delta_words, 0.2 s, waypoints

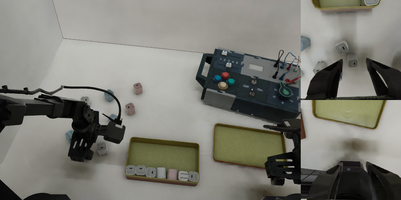R 342 677 215, 0 100 0, 100 0 1, 52. L -182 748 335, -1 100 -6, -15 -6 -99, 53. Camera 820, 0 82 57, 100 0 0

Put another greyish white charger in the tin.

R left 1 ccw 1 close 1 L left 20 down 3 away 5 tipaway 1 close 1
